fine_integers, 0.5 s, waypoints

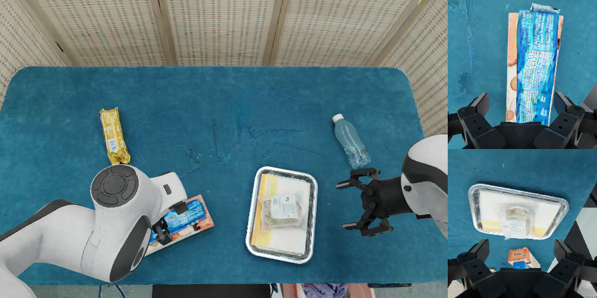R 376 -289 175, -4 57 -82, -100 -7 0, 85. L 335 155 118, 1 -1 -100, -86 -51 -1, 85. Camera 225 -7 880, 37 1 -93, 5 -100 1
37567,-28858,17476,-19447,18152,6142,8490,33462,15500,11769,27329,-15488,193,8485

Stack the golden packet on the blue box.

37565,-28853,17483,-19442,18152,6144,8500,45253,24722,12076,30876,-5792,39,8500
